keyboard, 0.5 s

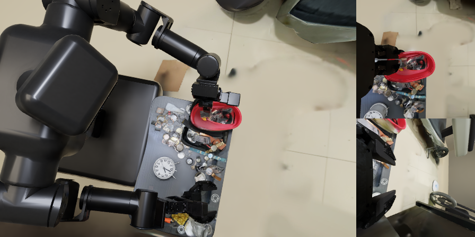R 156 1098 -186, 81 58 -2, -3 1 -100, 82. L 128 1149 218, 14 99 -2, -19 0 -98, 4. Camera 1277, -1 99 14, 100 1 0

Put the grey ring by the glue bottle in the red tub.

L> d48 f20 s19 k1 l2 x4
